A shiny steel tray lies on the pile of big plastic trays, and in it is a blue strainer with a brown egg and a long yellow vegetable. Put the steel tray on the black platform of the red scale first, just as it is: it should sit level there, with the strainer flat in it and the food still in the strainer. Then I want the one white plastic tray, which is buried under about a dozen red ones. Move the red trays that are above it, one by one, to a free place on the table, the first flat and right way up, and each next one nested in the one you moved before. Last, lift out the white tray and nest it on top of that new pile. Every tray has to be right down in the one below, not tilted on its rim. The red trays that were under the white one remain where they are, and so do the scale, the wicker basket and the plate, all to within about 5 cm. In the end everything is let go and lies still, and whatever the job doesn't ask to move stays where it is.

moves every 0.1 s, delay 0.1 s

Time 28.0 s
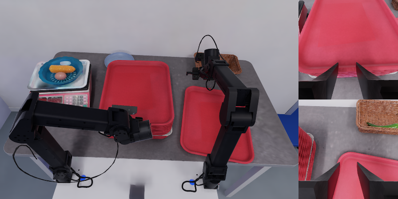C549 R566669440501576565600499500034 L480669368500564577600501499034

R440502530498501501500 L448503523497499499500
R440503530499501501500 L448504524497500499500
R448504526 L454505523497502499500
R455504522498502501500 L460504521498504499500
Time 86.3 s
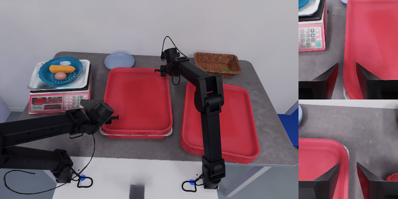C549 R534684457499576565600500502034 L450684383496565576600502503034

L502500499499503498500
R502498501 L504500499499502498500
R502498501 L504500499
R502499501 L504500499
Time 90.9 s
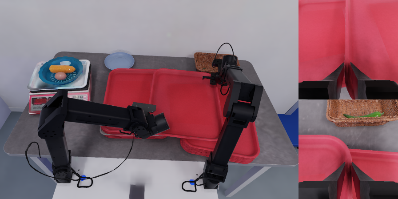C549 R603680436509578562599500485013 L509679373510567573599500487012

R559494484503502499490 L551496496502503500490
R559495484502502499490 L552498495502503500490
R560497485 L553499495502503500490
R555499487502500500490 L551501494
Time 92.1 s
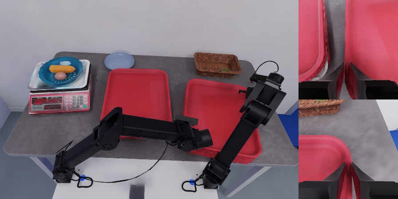C549 R643691423512577562598501479013 L547690367515567573598499481012

R500500503 L500503503
R500499502 L500501503
R500499502 L500501503
R500499502 L500501503
R500499502 L500501503
L500501503
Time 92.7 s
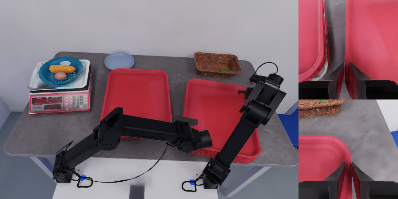C549 R643691424512577563598501480013 L547690367515567573598499481011

L500501502
L500501502
hold
hold
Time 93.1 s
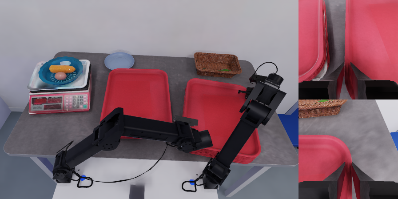C549 R644691424513576563598501480013 L547690367515566574598499481011

hold
hold
R500500499499500501523 L499499500500500501524
R500499499499500501523 L500499500499500501524
R499491500500500501517 L499491499499500501518
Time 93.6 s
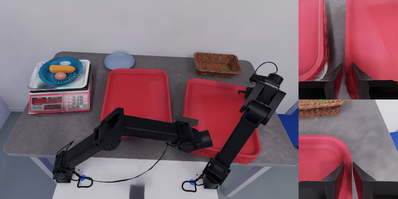C549 R644690424513576563598500480033 L547690368514565575598500482032

R499484499 L498484496
R495475501 L493477497
R490471502 L488473497
R471480506 L472477501
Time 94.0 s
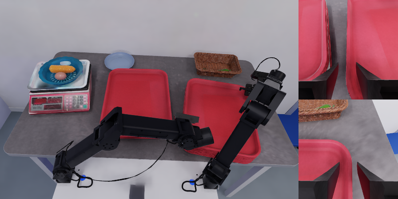C549 R643684425513576563598500480035 L546685369513565575598501482034

R456490509499499501500 L457487504
R441498514499498501500 L447496506498499500500
R432500519500498501500 L443499505498498498500
R432501521501498501500 L443501503497497498500
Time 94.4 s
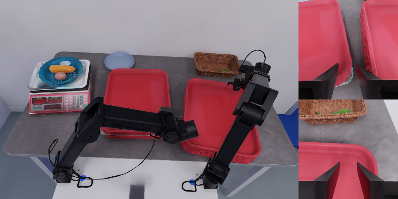C549 R620681431510577563599499485035 L524681372510564576599503485034

R433501522501498501500 L445502502497497498500
R434502522501497501500 L445504501497497498500
R433502522501497501500 L445504500497496498500
R433504522500497501500 L446504501497496498500
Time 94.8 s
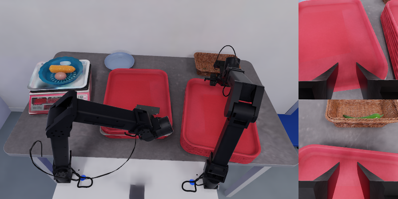C549 R592682440505577564600500493035 L501682375505564576600502492034

R434504523500498501500 L446505501497496498500
R434503522501498501500 L445505502498497499500
R433504521500498501500 L445505503498498499500
R433504520500499501500 L443506505497499499500
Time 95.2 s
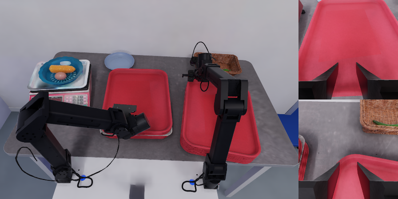C549 R564683449500576565600500500035 L478683378499564577600502500034

R433505518499499501500 L442506506497499498500
R441506515 L447506506
R449506512 L453505506498503499500
R468505508499503500500 L469504504498505499500
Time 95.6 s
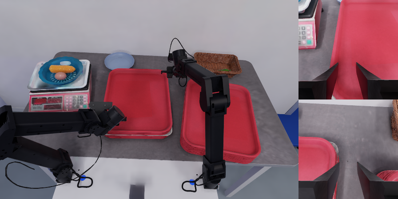C549 R541685456498576565600500503035 L457685382495565576600501505034

R481504504499503500500 L483503501498505499500
R495502502500503500500 L496502499499505498500
L503501497499504498500
R503501501 L506500497499503497500
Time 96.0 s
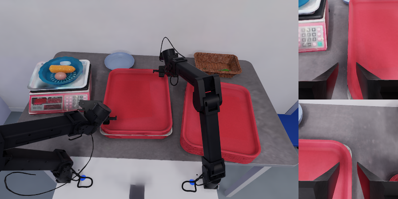C549 R533686457498576564600500502035 L449686383496565576600503503034

R503501501 L505500497498503497500
R503501501 L505500497499503497500
R503501501 L505499497499503497500
R502501501 L504500497
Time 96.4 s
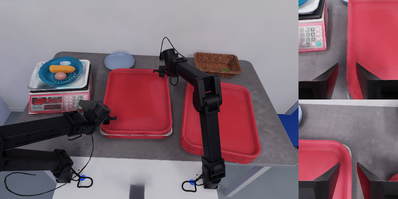C549 R533686458499576565600500501035 L449686383498565576600501502034

L503501498
hold
hold
hold
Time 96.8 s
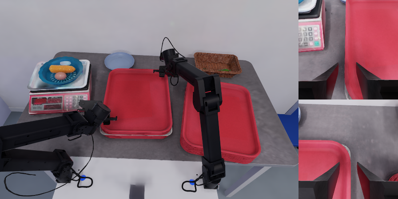C549 R533686458499576564600500501035 L450686383499566575600500501034

hold
R500503500 L499503500
R500506500 L499506500
R500513500 L500511501
R500518500 L501515502
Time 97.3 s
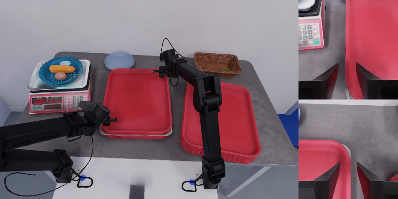C549 R533687458499576565600501501035 L450688382499566575600500500034

R500516500 L501513502
R500510500 L501508502
R500504501 L501503502
L500500502
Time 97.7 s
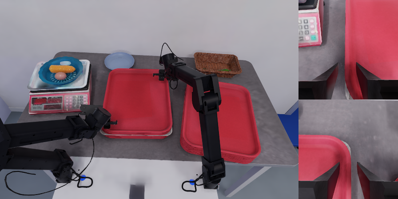C549 R533692458499576564600500501035 L450693382499567575600500500034

L500499502
hold
hold
R500501499499500500465 L500499501500500500465
R500500499499500500465 L500500501500500500465
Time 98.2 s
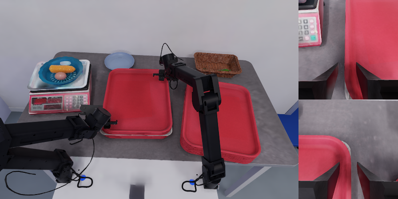C549 R533693458499576565600501500028 L450693382500566575600500501027

R500500499499500500480 L500500501500500500480
R500500500500500499488 L500500501500500501489
R500500499500500499488 L500500500500500501489
R500500499500500499488 L499500500500500501489
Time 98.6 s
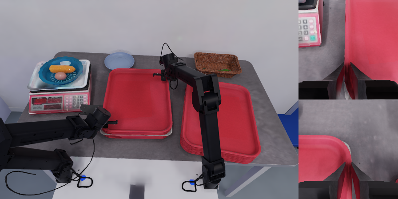C549 R534693458499576564600501500012 L450693383500566575600500500012

R500494499 L499494500
R500488499 L499488500
R503477499 L502477499
R506467499 L505469499
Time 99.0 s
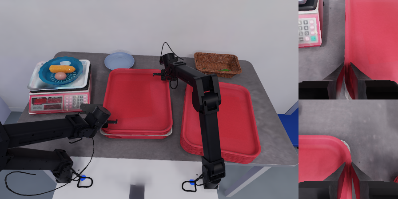C549 R534692457500578563600501500012 L450691382500567574600500500012

R522465496 L520470497
R535470493 L534475495
R550479489501501500490 L546481492501501499490
R556484486501501500490 L551485491
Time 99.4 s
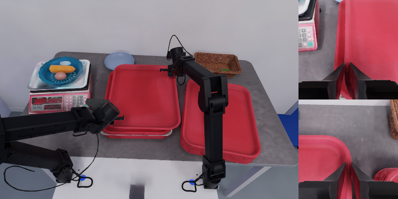C549 R547681454501578563600500498012 L462681380501568574600501499012

R559486485502502501490 L553488492502502500490
R559487485503502501490 L551490494503502500490
R557489485504502501490 L549492495503502500490
R558490485504502501490 L549493496503502500490
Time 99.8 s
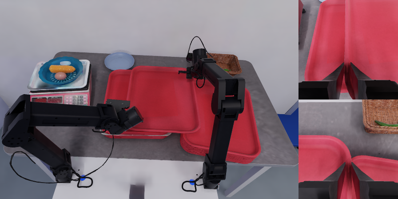C549 R572680446505579561600499493012 L484679376505568573600500494012

R558490485504502501490 L549493497503503500490
R558489485504502500490 L549493497503503500490
R558489485504502500490 L549493497503503500490
R558490485504502500490 L549493497503502500490
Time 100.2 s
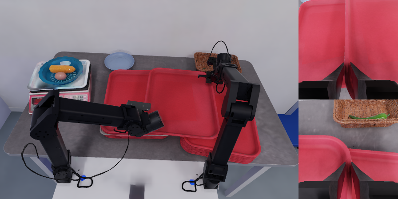C549 R597679437508579561599500487012 L504678374509568573599500487012

R558490485503502500490 L550493496503502500490
R559491485503502500490 L552494496503502499490
R559492485503502500490 L553495495503502499490
R559494486503501500490 L554497495503502500490
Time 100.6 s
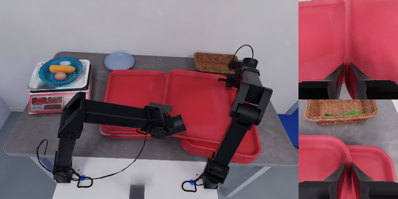C549 R618678431511578561598500482012 L523677371513568572599500483012

R555496488 L551499494
R550498490503500500490 L548500493503500500490
R533505495503499500490 L533508495
R520511499503498500490 L521515497
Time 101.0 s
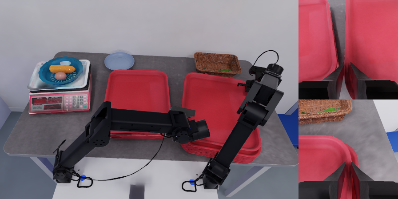C549 R642681423514578561598500478012 L544680367515568572598500479012

R507515503503498500490 L509518500503498500490
R501516504503498500490 L503519502503499500490
R499510505503498500490 L500514503503499500490
R499505505503498499490 L501510504503499500490
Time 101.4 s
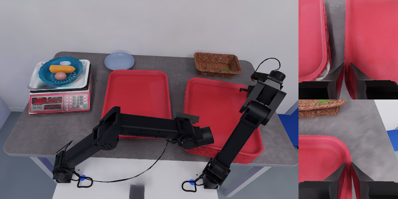C549 R644688423512578561598501479012 L546687367515568572598500480012

R500501503503499499490 L501506503
R499500502 L500503502
hold
hold
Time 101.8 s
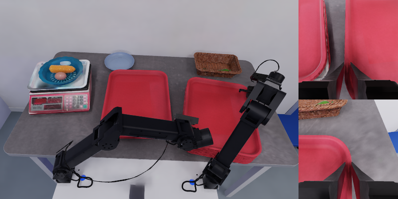C549 R644688424513577563598501480012 L547688367515567573598500480012

hold
hold
R499499501500499500523 L500500501501499500524
R499499501500499500523 L500498501501499500524
